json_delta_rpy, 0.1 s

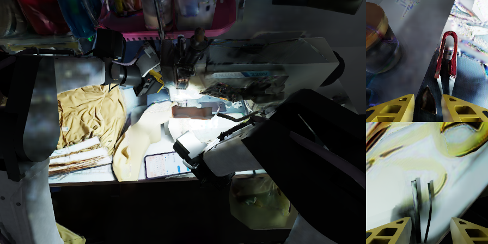R 240 -140 14, 27 -36 -89, -76 -65 3, 36. L 503 33 133, 34 -74 -58, -93 -35 -10, 24. Camera 57 2 639, 49 -6 -87, -7 -100 3

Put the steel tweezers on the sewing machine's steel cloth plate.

{"right": {"position": {"x": 0.8, "y": 0.7, "z": 2.0}, "rotation": {"roll": -0.1, "pitch": -0.1, "yaw": 0.0}, "grip": 0.40}, "left": {"position": {"x": 0.5, "y": 0.0, "z": 1.0}}}
